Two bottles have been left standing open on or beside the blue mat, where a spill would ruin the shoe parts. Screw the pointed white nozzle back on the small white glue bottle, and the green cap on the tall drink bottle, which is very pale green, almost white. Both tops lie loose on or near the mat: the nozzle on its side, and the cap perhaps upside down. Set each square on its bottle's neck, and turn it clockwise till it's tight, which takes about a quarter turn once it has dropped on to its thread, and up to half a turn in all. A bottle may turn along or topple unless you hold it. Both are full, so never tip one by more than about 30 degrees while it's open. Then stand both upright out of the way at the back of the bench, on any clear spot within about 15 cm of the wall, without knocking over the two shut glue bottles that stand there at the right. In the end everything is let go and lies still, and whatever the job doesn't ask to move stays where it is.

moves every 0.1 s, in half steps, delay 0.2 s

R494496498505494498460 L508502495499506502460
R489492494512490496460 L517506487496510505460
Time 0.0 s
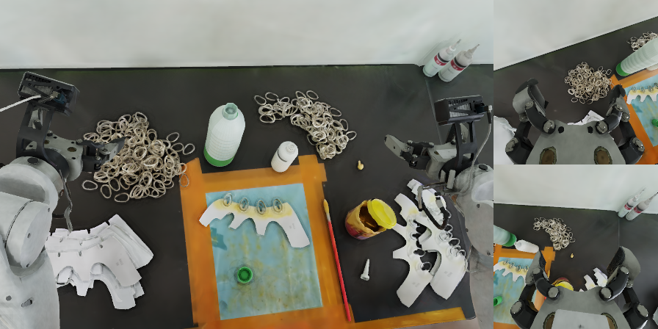C568 R604672336483556581598502519121e630668214 L460671327517561577598499479120e468661206

R485490488518484492460 L526508482493514506460
R481490487521480491463 L534508478493516508464
R480488484523480489475 L538510473492520510476
R478488483525478490489 L545510472490522509490
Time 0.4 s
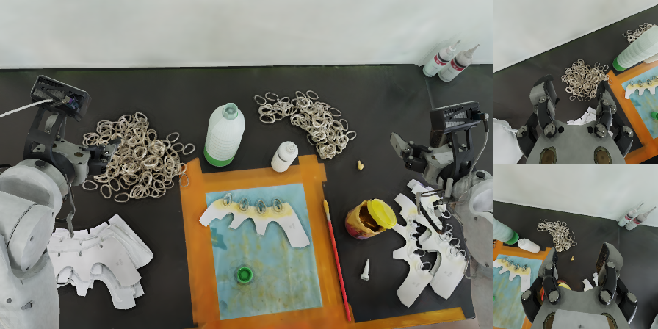C568 R600669335477548585596496529070e632667210 L464672325521564574596502471069e467660205

R475488480525476490500 L547508470490522511500
R477490481524478487500 L550506469490522511500
R477490483524478487500 L550508467490524509500e459480491
R475488482523478489500 L550510467490524509500e450474492
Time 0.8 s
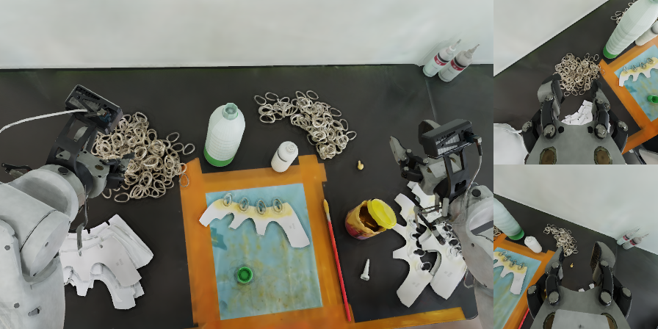C568 R595666332465533588589483542053e638664203 L473673319527570566590506457052e463659204

R473490481523478489500 L549514465489524513500
R473490481525476490500 L551514466490524511500
R473490481525476490500 L553512466492524510500e457474506
R475492482524478487500 L550512467492524510500e448468508
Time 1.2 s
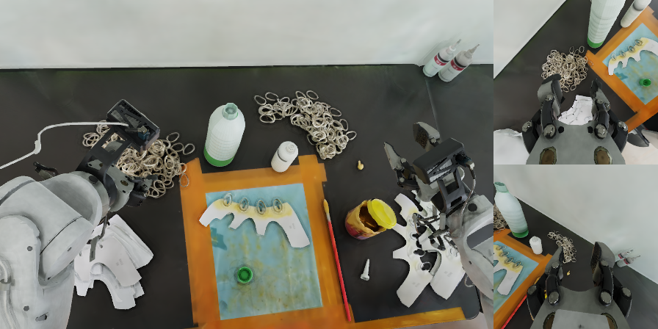C568 R590662329453519586579467551053e644660200 L484676312532577555581508442052e456655204

R472490483523476489500 L547516464491524512500
R472490483523476489500 L549516467493524512500
R475488487526478488500 L549516467494526511500e463472520
R473488486526476488500 L547518466494524511500e454466526
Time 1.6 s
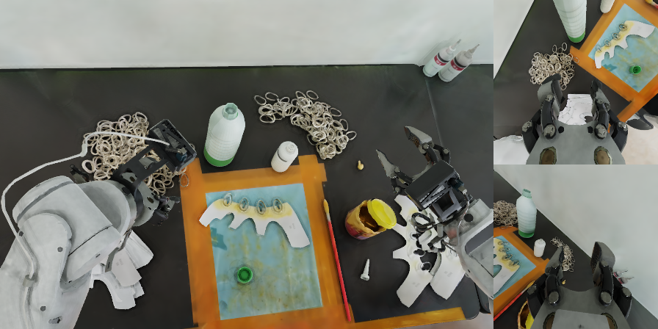C568 R584659325439507579567451556053e649657201 L494679306534583545569510429052e449651205

R473488486525476490500 L540522466493524512500
R475486487525476490500 L545520465494526511500
R475486487526476488500 L543520469495526509500e479482533
R477486487526478488500 L541520470495526509500e475476538
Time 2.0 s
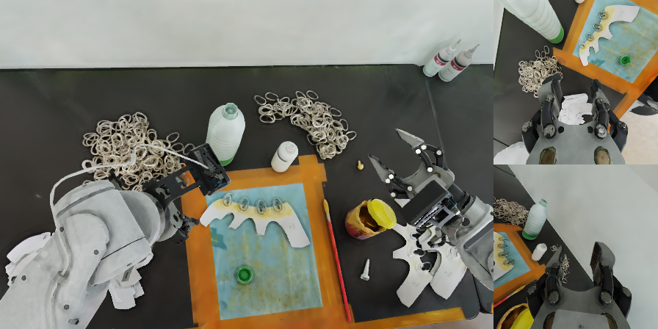C568 R579656322427498568553436555053e654655205 L504683299535587534555511417052e443646210

R477488487527478491500 L534522470496526511500
R475488487527476491500 L537524469494524511500
R474488488526476488500 L539524470495524509500e496492539
R476486489526478488500 L540522472495524509500e492486546
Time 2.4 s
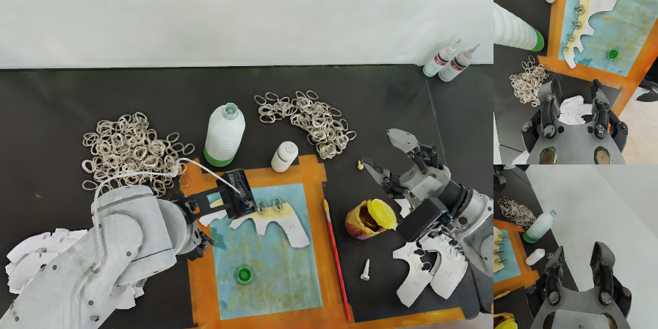C568 R574653319416492553539422549053e658653212 L512687292534591525538510408052e441644216

R476486489528478489500 L531524475496524511500
R476488489527476491500 L533522474497526509500
R476488491525476490500 L535522475495526509500e507496543
R476486491526478488500 L534524476495524509500e505490551
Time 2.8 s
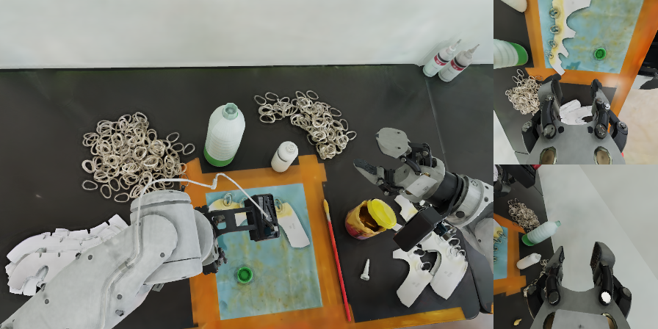C568 R569651316407490536525411538053e660652220 L520692286532594515520509403052e441644224

R474486490528476489500 L529524479496524511500
R474488490528476489500 L530526477496526511500
R473488492525478490500 L531524479495524507500e515496546
R475488493522482493500 L523522483495520507500e508486548
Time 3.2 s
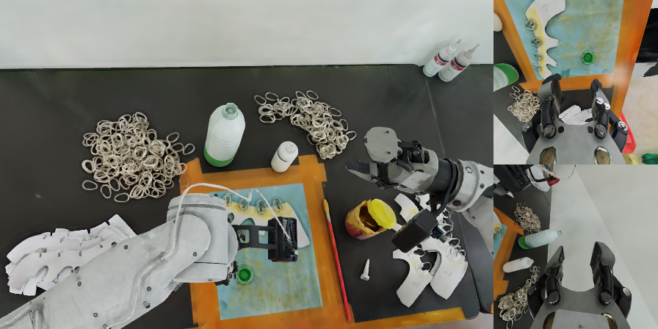C568 R564649314402493518511404524053e660651230 L526697281527596506502506400052e444644232

R481490495517486495500 L512518492497514508500
R482494496512488496500 L511516493498512506500
R484496496510490495500 L511514493499510504500e505484534
R486496497510492497500 L510514495497508503500e499476538
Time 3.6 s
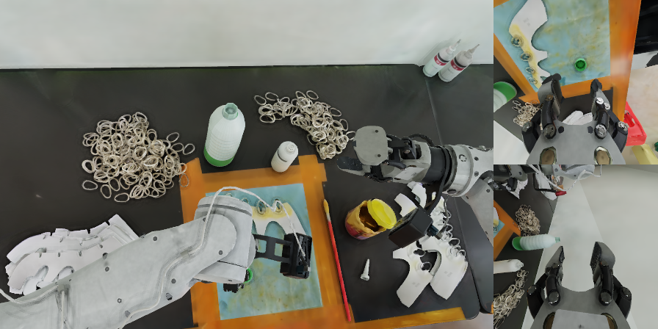C568 R559647312400496505504401511053e658651237 L531701278523597500489503401052e447643239

R486496497509494499500 L503512499498506506500
R486498497507494498500 L503512499499506504500
R486498497508494496500 L508512496499508502500e503484527
R488496498508494496500 L507512498499506502500e501478532
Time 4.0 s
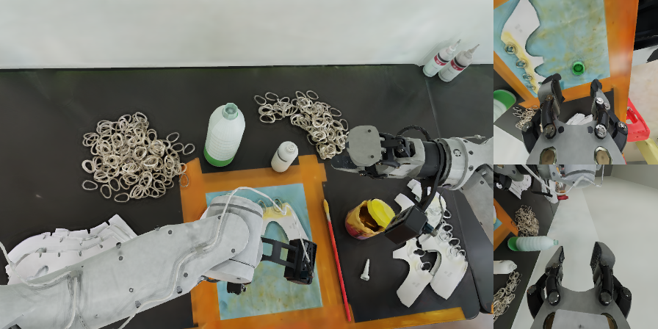C568 R556646312400498500502400505053e657651241 L533704277520598498483501401052e448641244

R494496498 L499506502
hold
hold
hold
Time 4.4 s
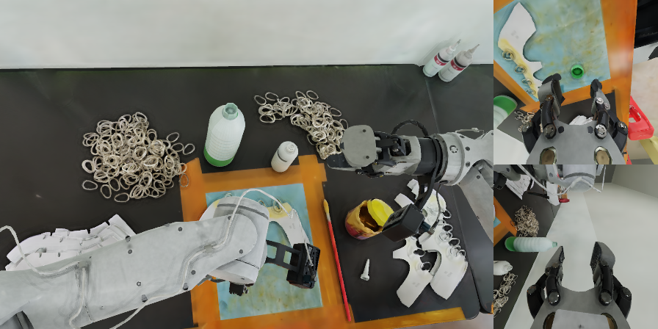C568 R555646312400500497500400501053e656650243 L534705276519598497480500402052e448639248

L499518497
L499532497
L498526493
L503520492e503492514
L506520496e504490518
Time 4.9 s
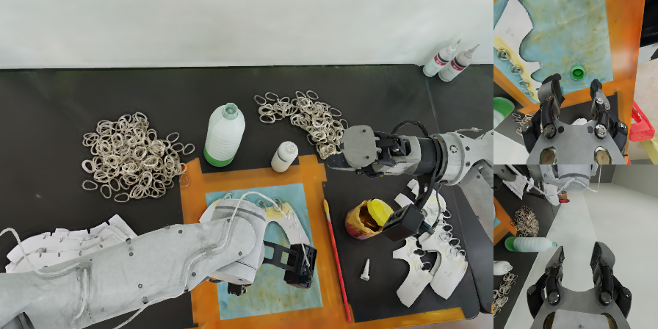C568 R555646312400500496500400501053e656650243 L533709276519598497481501402052e448639248

L499520502500500504500
L502516501
L504514500
L503514499
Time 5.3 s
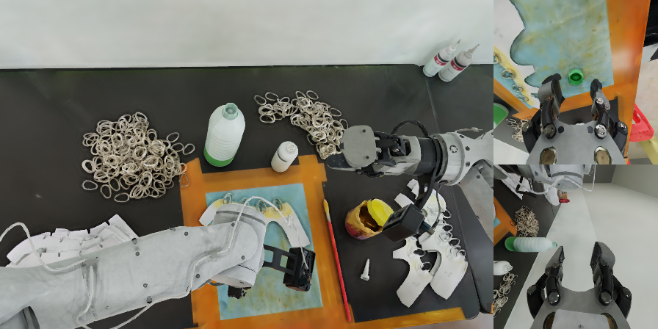C568 R555646312400500496500400501053e656650243 L534713275518598496481500402052e449639249

L503516497
L504514495e502496507
L501508496e501494509
hold
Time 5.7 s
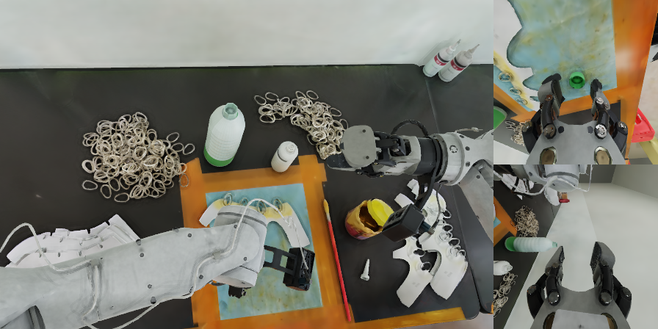C568 R555646312400500496500400501053e656650243 L534716275518598496481500402052e450639249

hold
hold
hold
L502500501500500500460
L502500501500500500460
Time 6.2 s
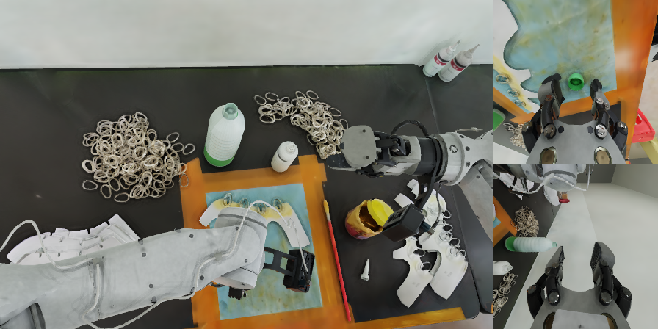C568 R555646312400500496500400501053e656650243 L534716275518598496481500402052e450639250

L501500498500500500473
L501500498500500500484
L500500500500500500484
L500500500500500500484
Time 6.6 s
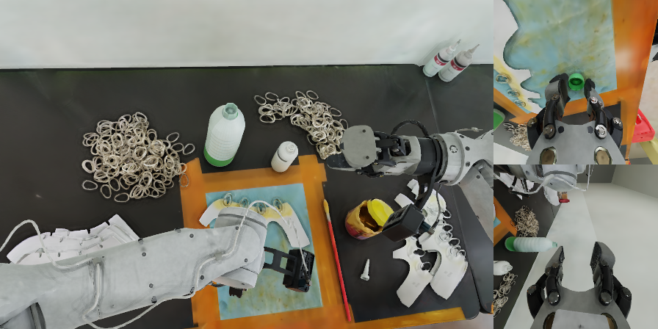C568 R555646312400500496500400501053e656650243 L534716275518598496481500402028e449638250

L502474501499500491490
L503448503499498485490
L502430518500496477490
L505424521498496470490
L500428528500494466490
L502434530501494464490
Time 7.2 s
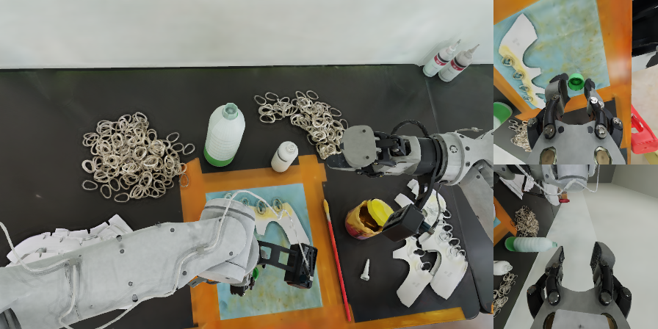C568 R555646312400500496500400501053e656650243 L536706276532595494482500402028e444634248

L500442528498494465490
L502446529496494464490
L502448530496492464490
L498452533497492467490
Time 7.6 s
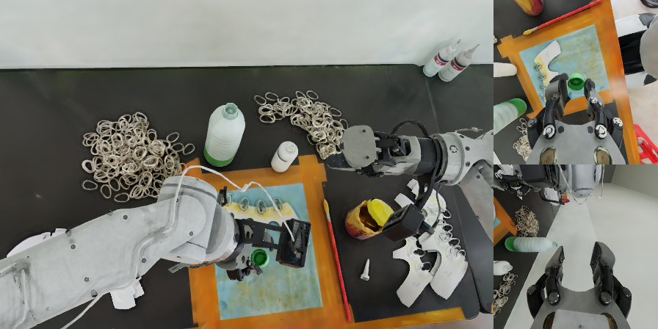C568 R555646312400500496500400501053e656650243 L538692281557582494485503401028e436628242

L501454532497494467490
L500454534498494465490
L500454534498492465490
L500454534497492467490
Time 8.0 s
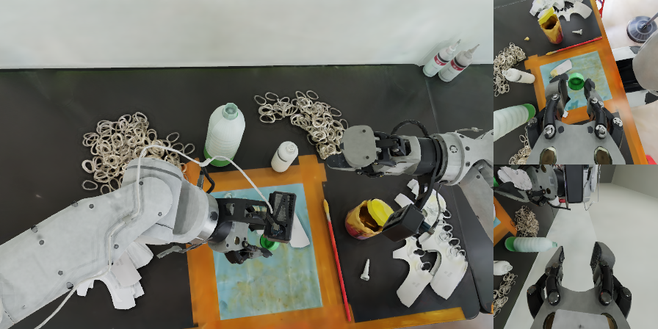C568 R555646312400500496500400501053e656650243 L540680287577564495490504401028e433626238

L502454535495494466490
L505452538496494464490e504500508
L507450539498494465490e506500513
L505452538498494465490
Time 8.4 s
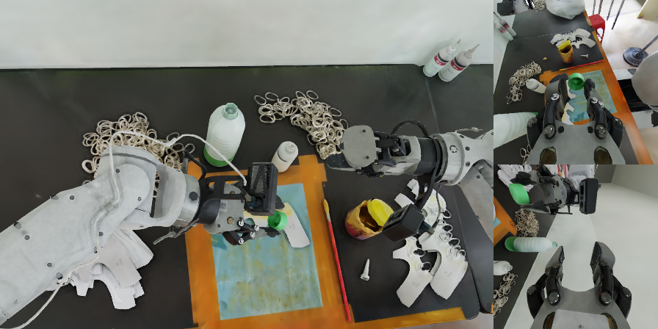C568 R555646312400500496500400501053e656650243 L541670293591541497496503400028e432627237

L507448539496494464490
L509448540496494464490
L509446540498494465490
L509446540498494465490e518508526
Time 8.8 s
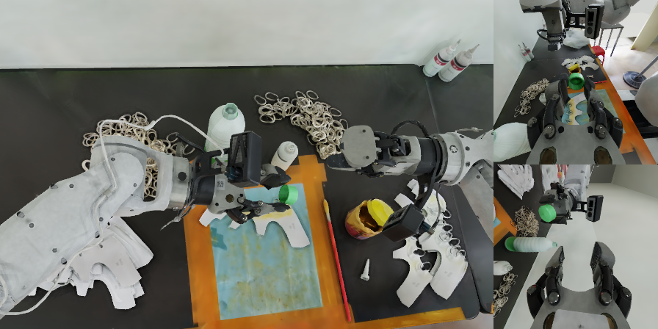C568 R555646312400500496500400501053e656650243 L542658301599514500500502400028e435629239

L508444541496494464490e521506531
L508446541498496465490
L506470524499498480490
L501494509
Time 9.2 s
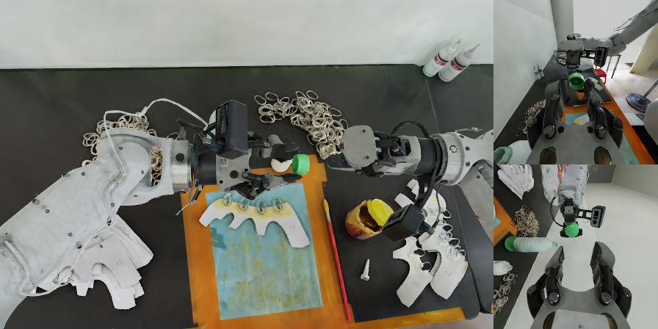C568 R555646312400500496500400501053e656650243 L544646309599487504504499400028e439632243

hold
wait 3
R483500500
R470498500
R469496497499498502500
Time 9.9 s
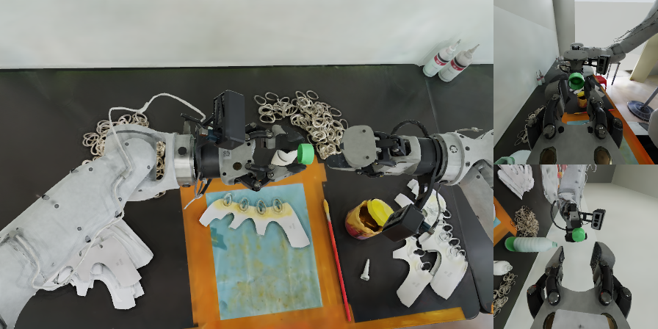C568 R554646312400500496500400501053e655651243 L545644311598482505505498400028e441634244

R475496497
R478498501
R487498501
R489500500
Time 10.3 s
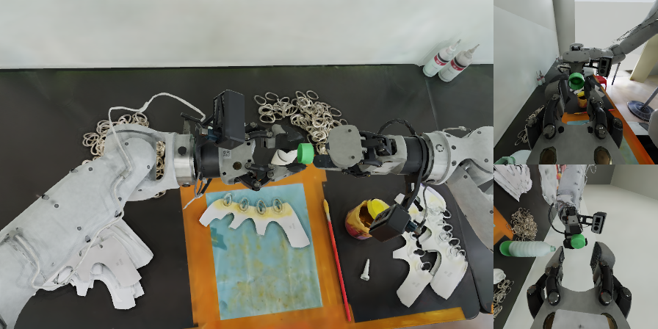C568 R549645311400499495501400501053e653652245 L544644311598482505505498400028e441634244

R487500501
R483500500
R483498500
R492500499
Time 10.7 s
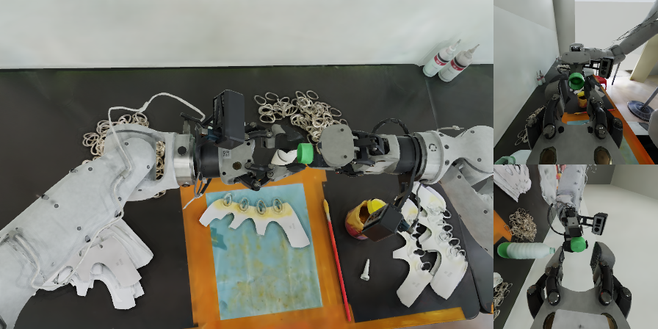C568 R546645311400499495501400501053e651652246 L544644311598482505505498400028e441634244

R498500499500500500460
R500500500500500500460
R500500500500500500473
R500500500500500500485
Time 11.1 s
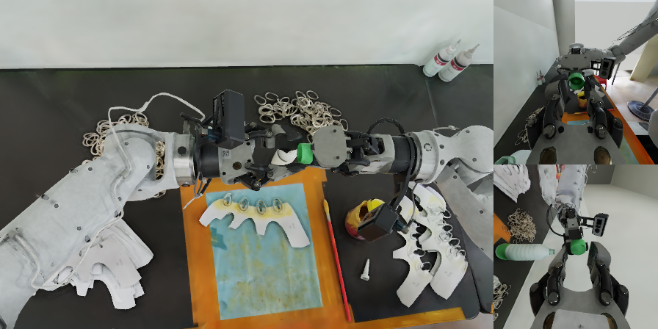C568 R544645311400499495501400501034e650653246 L544644311598482505505498400028e441634244

R500498500500500500485
R500498500500500500485
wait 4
L500500500500500500525
L500500500500500500525
L501500498500500500518
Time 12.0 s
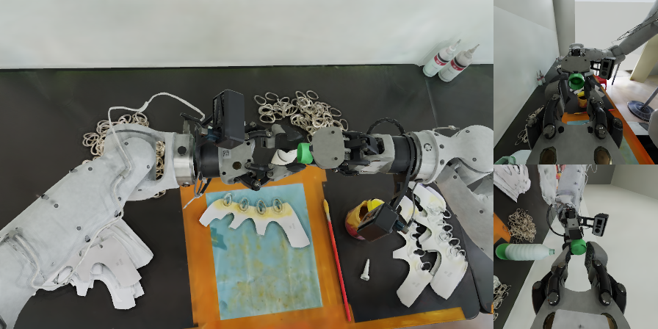C568 R544645311400499495501400501028e650653246 L544644311598482505505498400030e441634244

hold
hold
hold
hold
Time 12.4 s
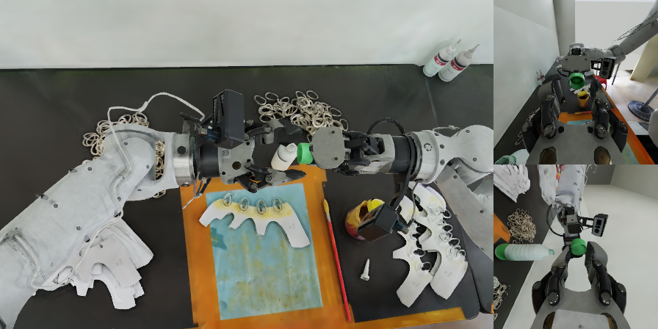C568 R544645311400499495501400501028e650653246 L544644311598482505505498400051e440633244

L489502500
L477506500500498500500
R508500503501502492490 L467512498499496502500
R514498503502502482490 L463514497499494504500e476474489
R514490503505504474490 L459514496499492504500e471470485
R511488504507506469490 L458518493499492504500
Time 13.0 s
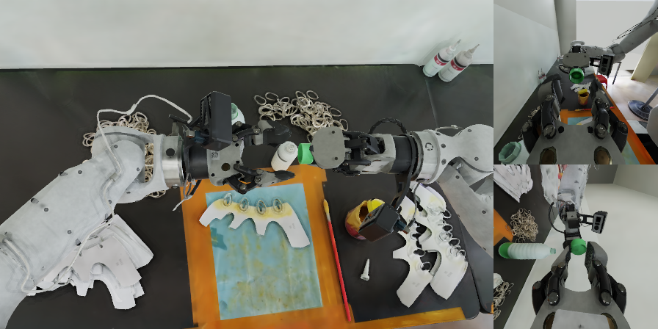C568 R545645311400503496496400501028e652652247 L539645311598483507507498400051e438632242

R506488500508504467490 L455524494498488506540
R503488497507504464490 L452532493497486508540
R500488496507504464490 L453536495497484508540
R500488496509502465490 L456538499497482508527
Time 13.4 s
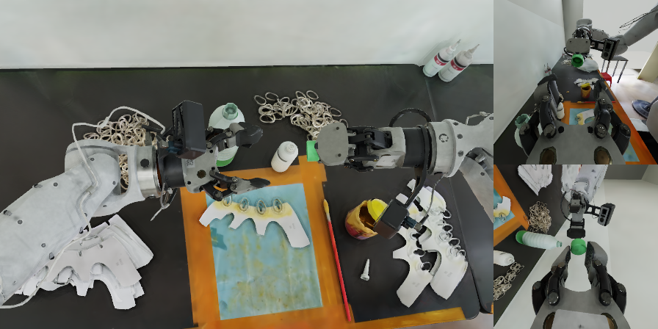C568 R548645312404527500473404499028e656646251 L530649310598487515515498401074e433627238

R498492495508502462490 L459540502495482507515
R496492494508502462490 L462542505496482505505
R494492493507500464490 L465546508496482505500
R495494492507498464490 L465550513495482507500
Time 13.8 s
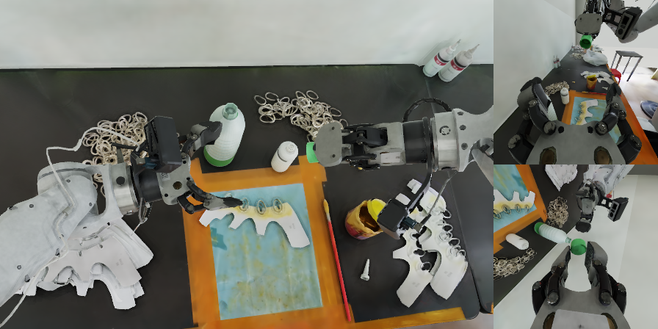C568 R549644311415553505447415498028e657638259 L521657311596492528528497404110e429624232

R495494492507498464490e518368562 L468550516495484507500
R495494492505498463490e526312563 L472550519496484505500
R513502505508500456490e505300551 L473552522496484505500
R516502510510500457490 L475550521496486505500
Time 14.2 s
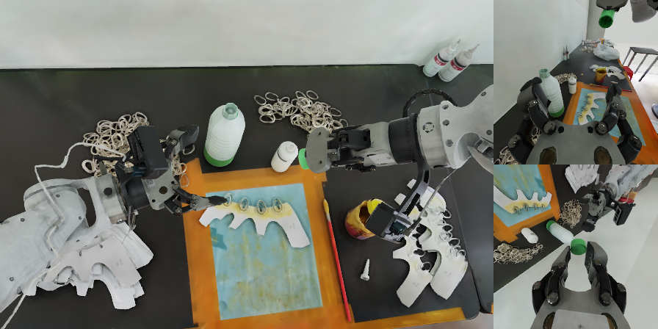C568 R546643308430571504429430496028e656621270 L514666314591497540540497408110e429625229

R513500511509496459490 L476548525496486505500
R512500509504492459490e440362518 L478548526495486507500
R507498509503496475490 L488530515499492504500
R515496518502494482490 L491526514499492504500
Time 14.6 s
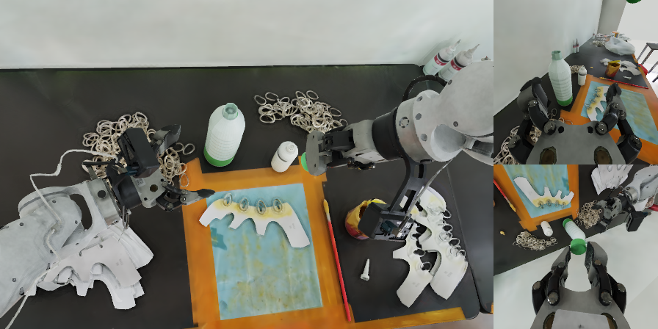C568 R549644308454589506411454492028e652589278 L508676319587502550550497413110e430628229

R523502519497490480490e463432495 L489530517498490506500
R520498522499490480490e458424493 L490530516497490503500
R516496519500494487490 L495518509
R513496516502496490490 L501514509497496501500
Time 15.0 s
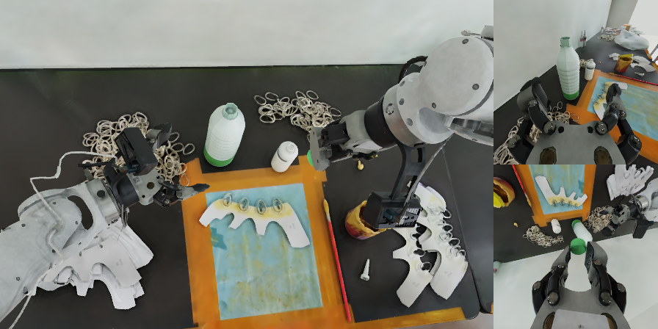C568 R552644311467594502406468487028e644574279 L505681323583505556556498417110e431629230

R514496514500494489490 L504514512499496504500
R510496512499494491490e468454488 L507510511499496502500
R510496514501496492490e469452486 L505508510
R515496516502498490490 L505508510499496502500
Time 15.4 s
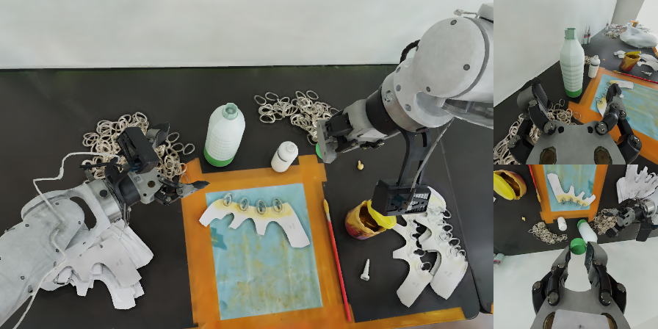C568 R555643314474597500405475482028e639567278 L505685325581508559559498419110e433631230

R512496513499496491490 L504508512
R510498512499496491490 L505506510500496500500
R506498507500498494490e477476492 L504504508
Re486480491 L503502503
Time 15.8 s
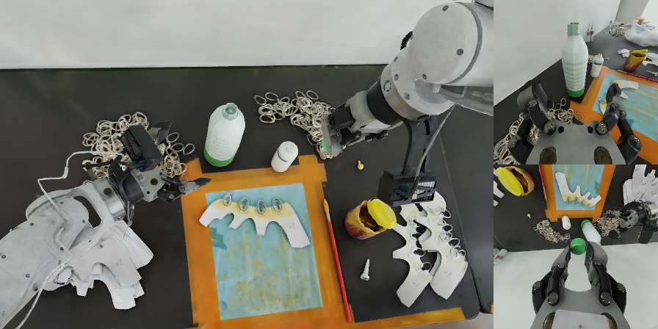C568 R557643316480598500404481480028e635560276 L505686327579509561561499421110e433632231

R503498503
hold
hold
hold
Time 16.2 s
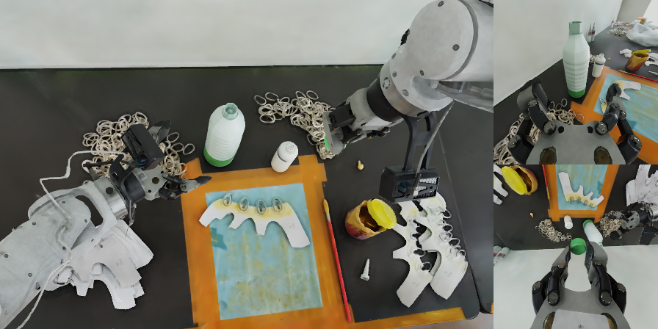C568 R558643317482598500404483480028e632558275 L505687327578509561562499421110e434633231

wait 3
L512502509
L523504517
L535504526
L539506532
L541506532
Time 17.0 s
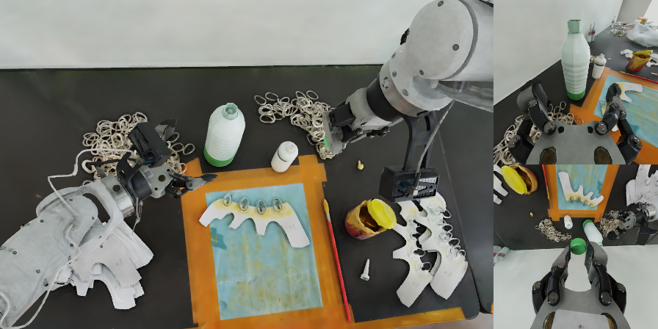C568 R558643317482598500404483479028e632558275 L509688330578509562562498422110e436635233

L538506529
L531504524
L519502513
L514502509
